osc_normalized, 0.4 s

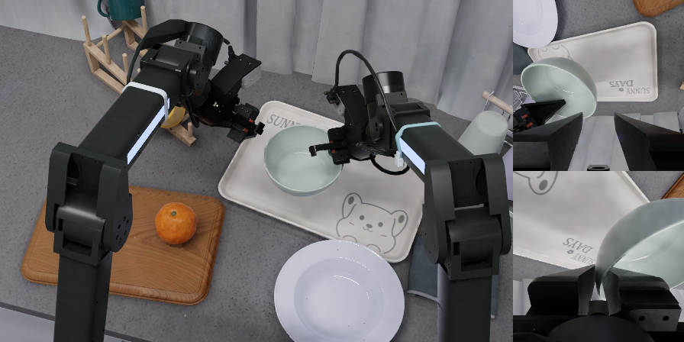R 490 -84 170, 35 43 -83, -42 87 27, 6. L 468 69 246, 24 -47 -85, 59 77 -25, 36. Camera -256 -15 1220, 55 5 -83, 9 -100 0

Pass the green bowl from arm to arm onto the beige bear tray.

[0.014, -0.306, -0.015, -0.005, 0.002, -0.355, 1.00, -0.096, 0.072, 0.132, 0.000, 0.000, 0.000, 0.19]
